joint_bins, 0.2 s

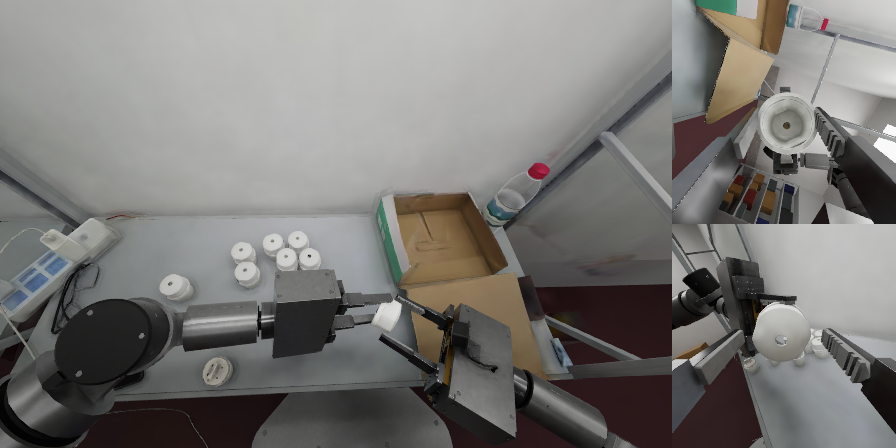R joints -108 91 -139 84 -36 17 -141, 338 -29 200, 53 85 -1, 79 -51 -33, 67. L joints -96 -92 133 -85 -73 42 -30, 354 -2 201, 11 -97 -21, 28 -17 94, 47. Camera 260 78 584, 54 -5 -84, -4 -100 4

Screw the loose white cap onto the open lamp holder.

130 131 127 125 128 127 128 116 128 128 128 128 128 128 128 115
